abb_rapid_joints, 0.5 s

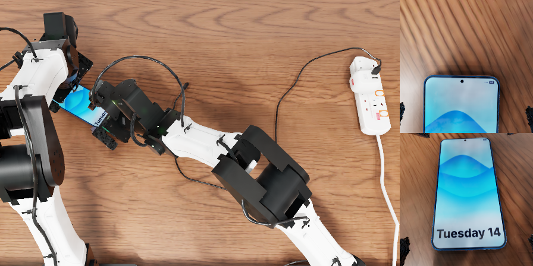R joints 51 137 93 6 -8 -5, 373 245 42, 39 68 -61, 87 -50 0, 95. L joints 7 121 85 -38 -18 -51, 442 361 48, 21 35 -91, 87 -50 0, 94. Camera 23 25 889, 34 0 -94, 1 -100 0
T_ROB_R: MoveAbsJ [50.8,136.8,93.2,6.3,-7.5,-5.4], vmax, fine, tool0;
T_ROB_R: g_MoveTo 95.0;
T_ROB_L: MoveAbsJ [7.0,121.3,85.0,-38.3,-18.2,-50.6], vmax, fine, tool0;
T_ROB_L: g_MoveTo 94.4;

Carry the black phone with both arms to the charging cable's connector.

T_ROB_R: MoveAbsJ [50.8,141.9,96.8,7.1,-7.9,-5.6], vmax, fine, tool0;
T_ROB_L: MoveAbsJ [6.9,123.1,80.9,-33.5,-18.5,-50.9], vmax, fine, tool0;
